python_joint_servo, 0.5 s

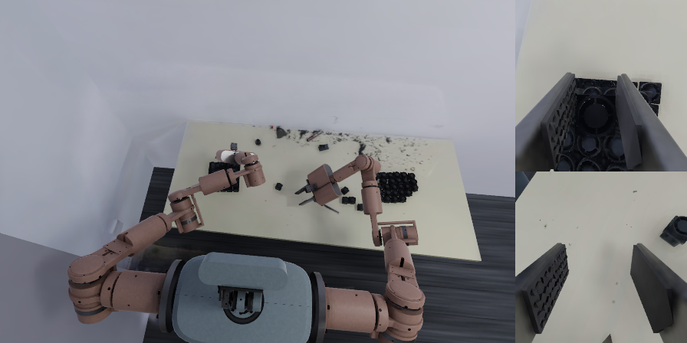R joints -51 71 73 -63 65 105 -96, 443 -198 85, -22 60 -77, 94 34 0, 47. L joints -137 -114 156 -51 2 100 -65, 600 146 138, 45 37 -81, 15 -93 -34, 28. Camera -10 -23 1293, 43 2 -90, 8 -100 1
right.servo_j([-0.892, 1.245, 1.278, -1.098, 1.140, 1.838, -1.679])
right.gripper.move(0.047)
left.servo_j([-2.385, -1.994, 2.715, -0.884, 0.026, 1.739, -1.135])
left.gripper.move(0.028)

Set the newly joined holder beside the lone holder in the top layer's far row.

right.servo_j([-0.892, 1.249, 1.276, -1.099, 1.139, 1.838, -1.676])
right.gripper.move(0.048)
left.servo_j([-2.381, -1.989, 2.715, -0.882, 0.029, 1.736, -1.135])
left.gripper.move(0.024)
